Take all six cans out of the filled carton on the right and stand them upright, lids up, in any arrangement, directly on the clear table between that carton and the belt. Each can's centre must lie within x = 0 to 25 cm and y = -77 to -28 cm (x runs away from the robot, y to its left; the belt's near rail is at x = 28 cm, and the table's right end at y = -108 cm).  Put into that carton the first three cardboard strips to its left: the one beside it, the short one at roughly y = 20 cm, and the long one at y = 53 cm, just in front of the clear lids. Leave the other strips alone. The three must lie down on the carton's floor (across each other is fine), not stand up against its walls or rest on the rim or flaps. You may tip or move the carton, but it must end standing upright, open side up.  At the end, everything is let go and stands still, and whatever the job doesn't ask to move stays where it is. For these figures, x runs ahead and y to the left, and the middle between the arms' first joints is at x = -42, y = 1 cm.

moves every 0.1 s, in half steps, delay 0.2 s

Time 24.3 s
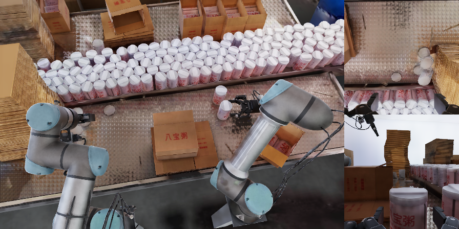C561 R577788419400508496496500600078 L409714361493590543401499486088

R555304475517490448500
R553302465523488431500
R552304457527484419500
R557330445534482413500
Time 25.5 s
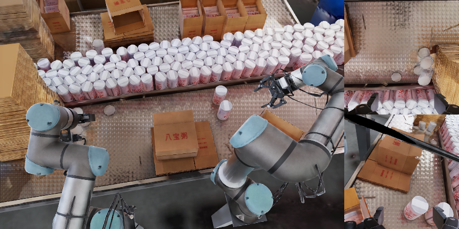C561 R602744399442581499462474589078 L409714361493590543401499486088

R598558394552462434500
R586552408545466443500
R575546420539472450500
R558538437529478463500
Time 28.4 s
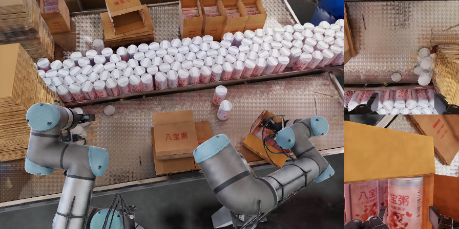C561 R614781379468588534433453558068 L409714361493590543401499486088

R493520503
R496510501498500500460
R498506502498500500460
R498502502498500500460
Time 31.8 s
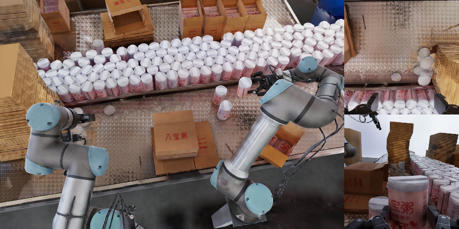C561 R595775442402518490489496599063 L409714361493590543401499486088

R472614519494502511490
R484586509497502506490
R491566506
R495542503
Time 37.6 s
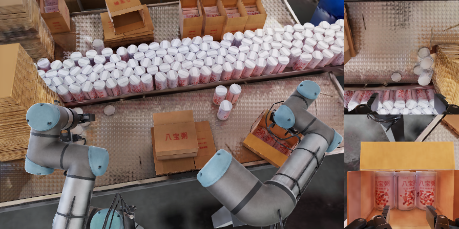C561 R626767372503600495423506564060 L409714361493590543401499486087

R495648485
R496632487
R497606491
R499584494
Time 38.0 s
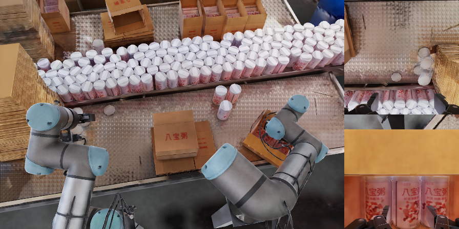C561 R626787369503600495423505564060 L409714361493590543401499486087

R499564496
R499550496
R500534498
R500520498
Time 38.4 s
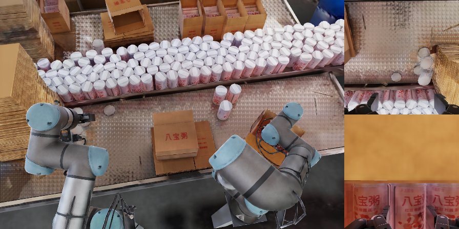C561 R625796369503600495423505564060 L409714361493590543401499486087

R500512500
R500506500
R500504498
hold
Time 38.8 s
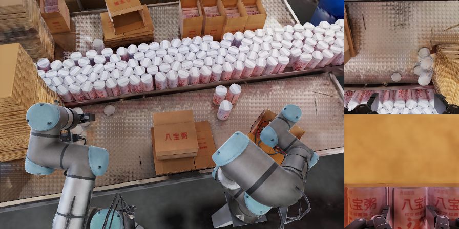C561 R625799369503600496423505563060 L409714361493590543401499486087

R498502498
R496504497
R496504497
R496504497
R496504497
R496504497
R496504497
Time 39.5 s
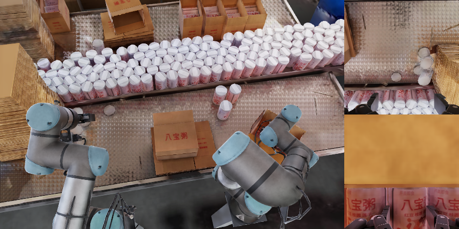C561 R625799369503600496423505564060 L409714361493590543401499486087

R496502497
R496502497
R496502497
R496504497
R495504495
R495504495
R495504495
R495504495498500502460
R495504495498500502460
R496504497498500502460
R496504497
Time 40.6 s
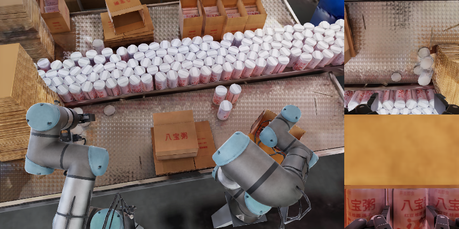C561 R625799369504600496423505564060 L409714361493590543401499486087

R496502497
R496502497
R496502497
R496502497
R496502497
R496502497
R498496500
R500490502
R500478502
R501464504
R503446507
R501432506
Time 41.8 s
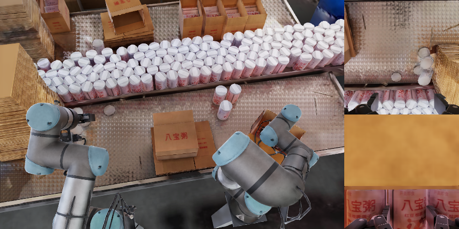C561 R625798368503600495423505564059 L409714361493590543401499486087

R499418508
R499406508
R496384509
R494364511
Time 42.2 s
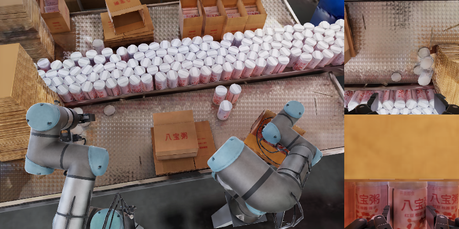C561 R625790369503600495423505564059 L409714361493590543401499486087

R492344513
R491330515
R489322516
R487316516
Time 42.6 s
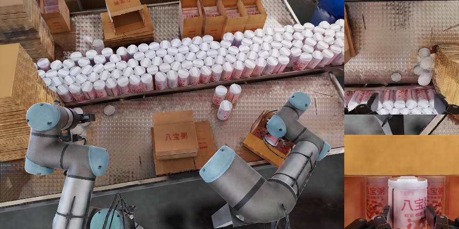C561 R625774370503600495423505564059 L409714361493590543401499486087

R481320529496506509490
R473322540491512517490
R458358566480524535490
R446392586470534552490
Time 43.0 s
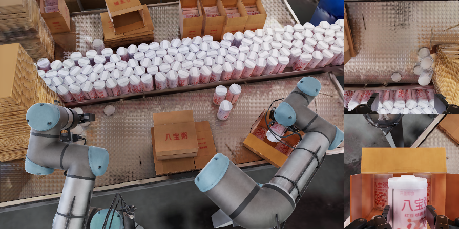C561 R623752373501600494424505564059 L409714361493590543401499486087

R437432602462542562490
R431462612459546572490
R430480618456548575490
R429490621454550577490
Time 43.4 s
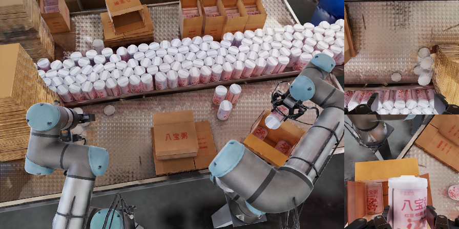C561 R617740383478596483433498574059 L409714361493590543401499486087

R429494623454550577490
R429496623453550579490
R431514622453550579490
R434530620455548581490
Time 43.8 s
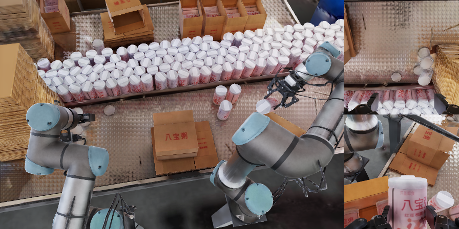C561 R608739398445579474451494587059 L409714361493590543401499486087

R441572611459544584490
R449610603462540587490
R460650584469532584490
R471678570475528581490
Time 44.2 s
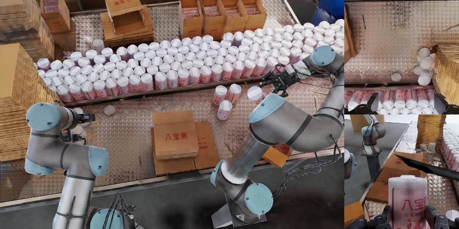C561 R600745411417550476470498596059 L409714361493590543401499486087

R476696555481522574490
R480704543484518566490
R483694529489514549490
R484680520494510535490
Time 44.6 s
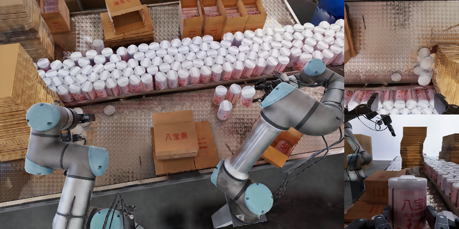C561 R597766420403518482481500598059 L409714361493590543401499486087

R488650510496506520490
R491626504498504512490
R493594503
R494572501
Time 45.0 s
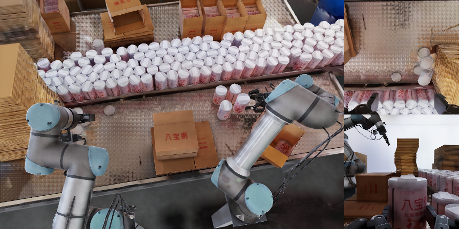C561 R595787422401504485485500599059 L409714361493590543401499486087

R496546501
R496528501
R498514502
R498508500
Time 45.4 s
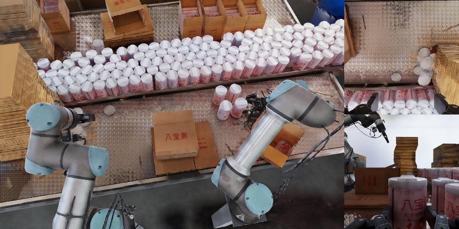C561 R595795422401503486486500599059 L409714361493590543401499486087

R498504500
R500502500
hold
hold
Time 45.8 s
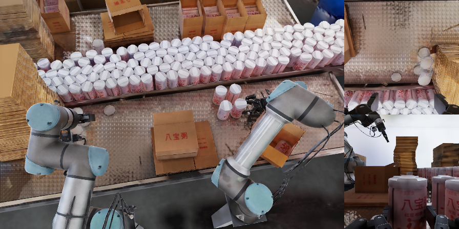C561 R595796422401502486486500599059 L409714361493590543401499486087

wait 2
R500500500
R500502500
R500502500500500500520
R500502500500500500520
R514490502500500498520
R526478505500500498520
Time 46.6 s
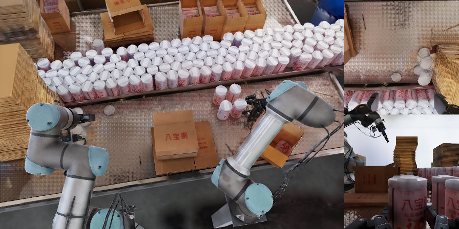C561 R595796422401502486486500599059 L409714361493590543401499486087

R546446502499496492519
R563416499501492484500
R564376485500482464500
R558344472502472445500
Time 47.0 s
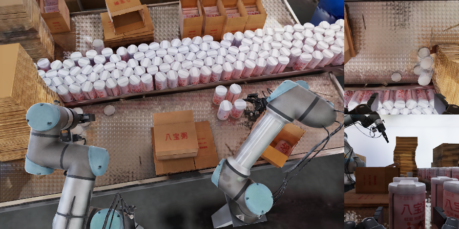C561 R598793422401504485485501599079 L409714361493590543401499486087

R548324460503464429500
R541314451505460418500
R537326440508456412500
R539340432510454408500
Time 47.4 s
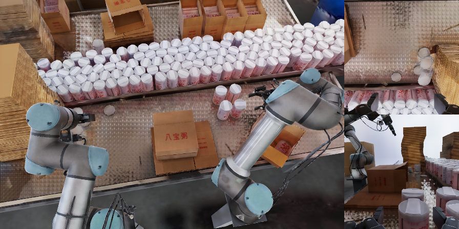C561 R605774419407526473473505596079 L409714361493590543401499486087

R543372418514452409500
R548396411518450410500
R554432400524446413500
R558462393527444415500
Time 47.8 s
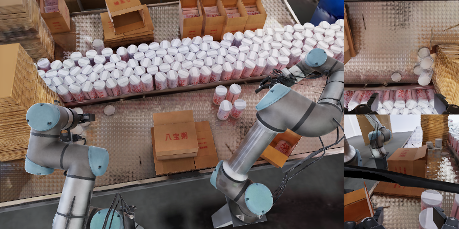C561 R609756410430558459458513590079 L409714361493590543401499486087

R561484385531442418500
R564500381533440420500
R566508380533440420500
R566512380532440422500
